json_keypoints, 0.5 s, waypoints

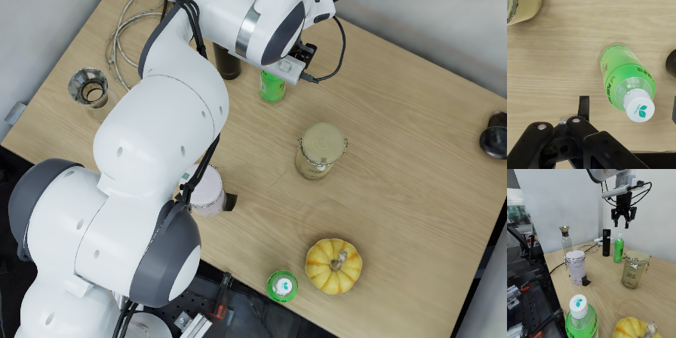R 648 -77 258, 1 0 -100, 13 99 0, 69. Camera 181 -193 1230, 23 8 -97, 35 -94 0
{"arm": {"points": [646.0, -76.9, 378.0, 641.9, -120.8, 257.8, 653.1, -32.7, 258.1]}}

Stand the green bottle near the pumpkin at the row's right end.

{"arm": {"points": [439.8, -156.1, 385.9, 434.6, -200.8, 266.2, 444.2, -112.7, 265.7]}}
